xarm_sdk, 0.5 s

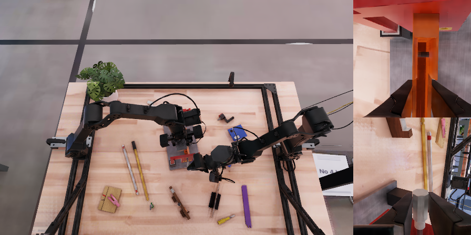R -84 -36 96, -14 85 -51, -8 50 86, 13. L 22 -17 75, -21 -28 -94, -17 96 -24, 14. Camera -303 8 1029, 43 1 -90, 1 -100 -1
right.set_servo_cartesian([-84.4, -35.7, 95.9, 120.4, 0.0, -170.8])
right.set_gripper_position(135)
left.set_servo_cartesian([22.4, -17.3, 74.5, -165.5, -14.4, -173.6])
left.set_gripper_position(154)

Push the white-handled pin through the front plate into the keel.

right.set_servo_cartesian([-73.9, -34.1, 95.9, 120.6, 0.3, -171.2])
right.set_gripper_position(0)
left.set_servo_cartesian([22.2, -17.3, 74.5, -165.4, -14.3, -173.7])
left.set_gripper_position(0)
